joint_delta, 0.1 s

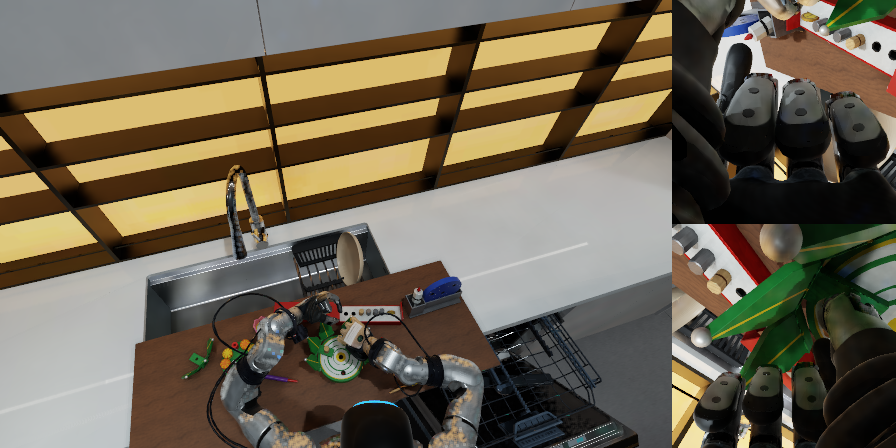R joints -68 -37 58 -32 -42 27 60, 281 24 111, 11 -2 -99, -58 -81 -4, 18, tips 14 -91 142, 11 -120 141, 12 -90 92, 28 -90 92, 44 -95 87. L joints -62 60 -12 -19 -34 66 -46, 304 67 233, -32 -81 -50, 95 -25 -19, 21, tips -7 96 134, -8 129 134, 0 97 84, 14 99 85, 28 102 82. Camera -56 61 1038, 63 1 -78, 1 -100 -1

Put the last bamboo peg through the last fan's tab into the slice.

R475497478497523498522504m500500500 L605556615429471520518504t500501500i500499500
